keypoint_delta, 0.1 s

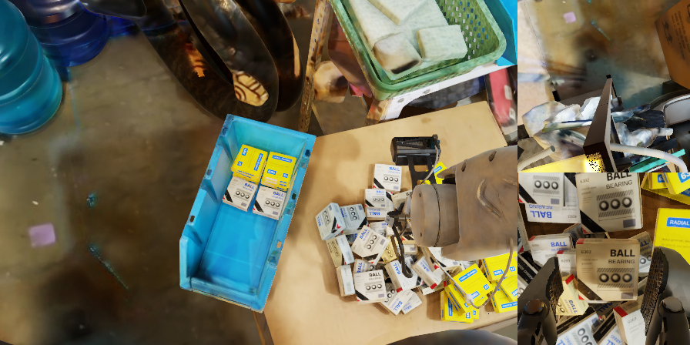R 251 945 277, 4 96 27, 100 -4 1, 59. L -375 542 183, -1 83 56, 100 3 -3, 121. Camera 1016, 0 94 35, 100 0 0

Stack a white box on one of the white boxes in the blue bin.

R500509499504500501495501501
